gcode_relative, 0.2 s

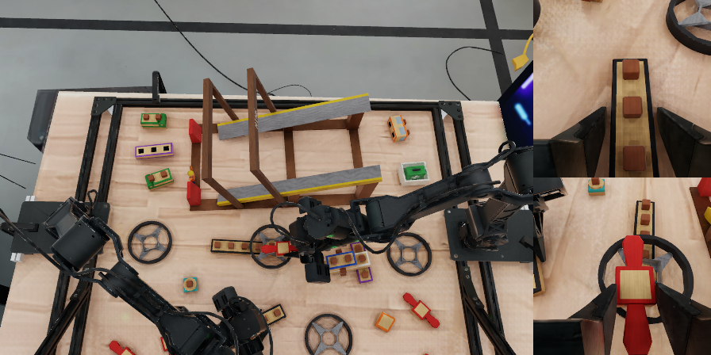R -47 -26 79, -5 70 -71, 100 7 -1, 30. L -199 33 12, 32 -63 -71, -90 -45 -1, 41. Camera -289 24 1029, 40 0 -92, 2 -100 1

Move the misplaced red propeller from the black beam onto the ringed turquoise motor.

T1 G91 G1 X25.9 Y-2.5 Z1.6 A-0.1 B-0.1 C-4.5 S13.0
T2 G91 G1 X-3.4 Y6.9 Z7.0 A0.1 B0.0 C0.1 S34.9
